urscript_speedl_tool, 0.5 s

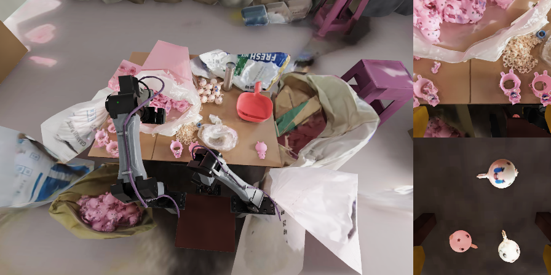R 29 1151 264, 0 100 7, 100 1 -8, 93. L -228 618 440, 1 88 47, 100 1 -5, 93. Camera 1336, 1 87 49, 100 -2 0

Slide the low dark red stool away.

speedl(in_tool([-0.003, 0.000, -0.005, 0.01, -0.04, 0.00]), a=5) # right
rq_move(0) # right
speedl(in_tool([0.000, 0.000, 0.000, 0.00, 0.00, 0.00]), a=5) # left
rq_move(0) # left
